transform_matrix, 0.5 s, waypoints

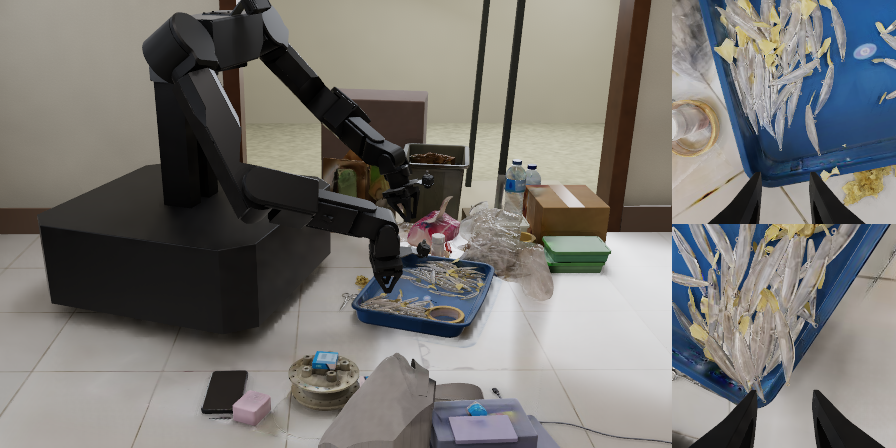R 451 -67 115, -1 23 -97, 45 -87 -21, 33. L 421 259 177, 34 -3 -94, -25 -97 -6, 28. Camera 904 -1666 876, -32 88 -34, 94 34 0
right matrix: 0.895 0.445 -0.011 0.451 0.436 -0.871 0.225 -0.067 0.090 -0.206 -0.974 0.115; gripper: 0.033
left matrix: 0.905 -0.250 0.344 0.421 -0.256 -0.966 -0.026 0.259 0.339 -0.064 -0.939 0.177; gripper: 0.028

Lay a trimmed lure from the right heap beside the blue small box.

right matrix: 0.902 0.421 -0.092 0.453 0.431 -0.882 0.189 -0.061 -0.001 -0.211 -0.978 0.080; gripper: 0.025
left matrix: 0.905 -0.250 0.344 0.421 -0.257 -0.966 -0.027 0.259 0.339 -0.064 -0.939 0.177; gripper: 0.030
